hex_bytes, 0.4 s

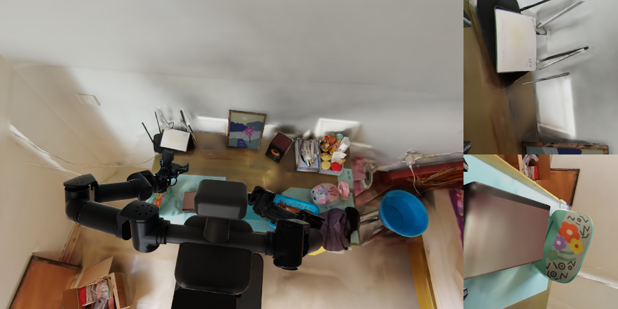R -75 1359 425, -87 50 3, -4 -13 99, 107. L -250 1241 604, 19 57 80, 97 2 -25, 107. Camera 1446, 2 89 46, 100 -2 0

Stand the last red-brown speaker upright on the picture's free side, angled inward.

7FB81284A7F37E6810000800800800800800800000
